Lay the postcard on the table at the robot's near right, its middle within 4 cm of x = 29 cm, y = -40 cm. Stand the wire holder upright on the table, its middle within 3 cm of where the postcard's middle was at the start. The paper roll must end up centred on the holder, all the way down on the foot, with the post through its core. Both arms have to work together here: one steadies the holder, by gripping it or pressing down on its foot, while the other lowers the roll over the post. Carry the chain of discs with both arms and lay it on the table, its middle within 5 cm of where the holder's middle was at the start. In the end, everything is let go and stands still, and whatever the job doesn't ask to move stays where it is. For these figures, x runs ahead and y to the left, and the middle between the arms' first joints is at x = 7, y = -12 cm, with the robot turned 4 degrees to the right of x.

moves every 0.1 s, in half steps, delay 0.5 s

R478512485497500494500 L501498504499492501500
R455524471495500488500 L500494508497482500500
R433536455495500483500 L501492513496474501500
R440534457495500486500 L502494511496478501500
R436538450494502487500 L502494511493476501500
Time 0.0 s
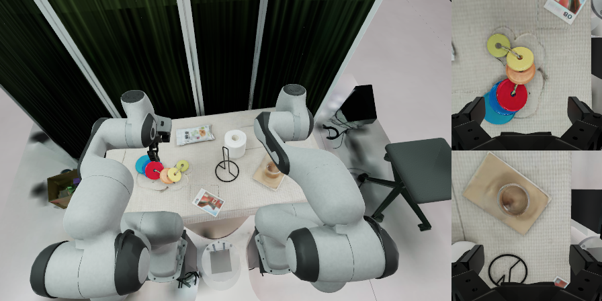C560 R553729383501600495508495400085e558641268 L428727378500600499503499400085e433640261

R435538446494504487500 L502496511491472502500
R427542439494504484500 L502494511490468501500
R442534447494504487500 L502496509492476500500
R441534446494502487500 L504494510492474500500
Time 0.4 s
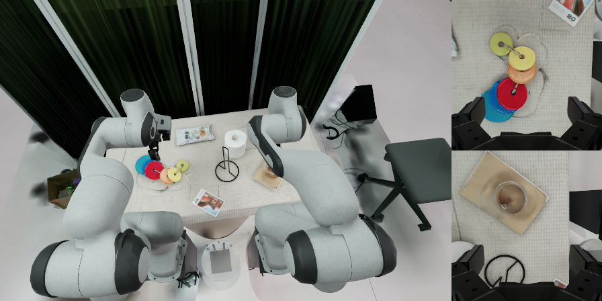C560 R548731381507600494509494401085e557641268 L428726379499600500510500400085e433640262

R439536444492504485500 L504494510490472498500
R430542440491504484500 L504492510489468499500
R445538450491504487500 L504494507490476498500
R440542452491504487500 L505494509492474500500
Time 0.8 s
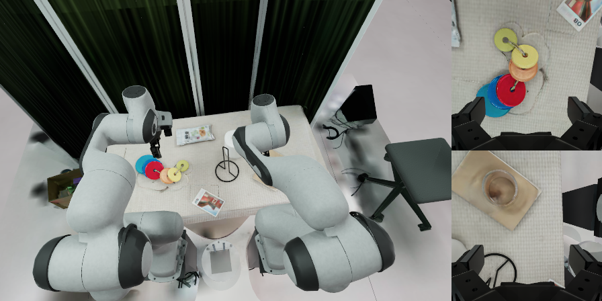C560 R539735376515599493509491401085e557641267 L428725381498600499521499402085e434639264

R439546450489504485500 L505494509490472501500
R428550447488504484500 L507492510490468501500
R441540456489504488500 L505494509492476500500
R434540460489504488500 L505494509490474498500
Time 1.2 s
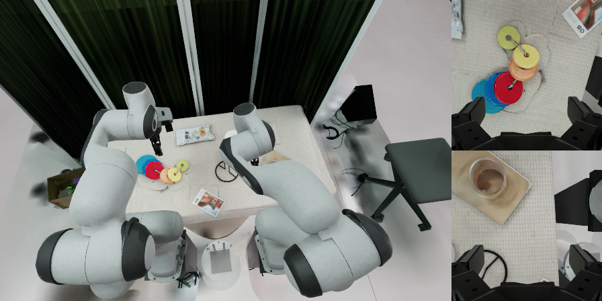C560 R530739369522597491508489401085e556641268 L428724383498600497533498405085e435638267

R430542461489504488500 L504494510490472498500
R419548457489504485500 L505492512489468499500
R433540464491504490500 L505494509492474500500
R430546464491504490500 L507494510492474500500
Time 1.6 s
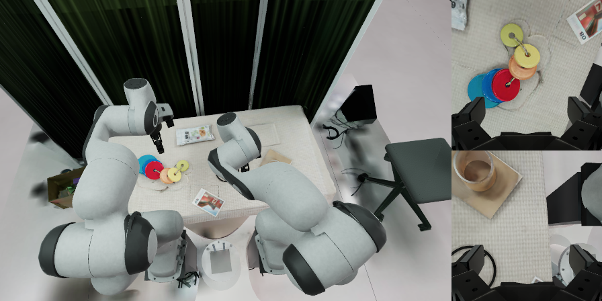C560 R522745363530595489507487401085e555639271 L428723385497600495544497410085e436637270

R427550466491504490500 L507494510490472498500
R418558463491504487500 L507492510490468498500
R434548471491504490500 L505494509490476498500
R433552474492504488500 L505494509490474498500
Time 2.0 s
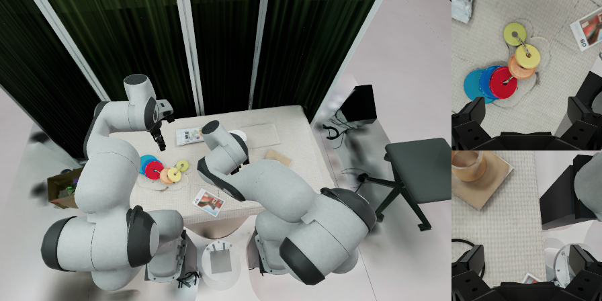C560 R514750358536592487506484401085e552637277 L428722386498600493554495416085e437636273

R433556479492502488500 L507494510490472498500
R426564478494502487500 L506494513492468500500
R439554483493502490500 L507494510492476500500
R436558482493502490500 L507494510492474500500
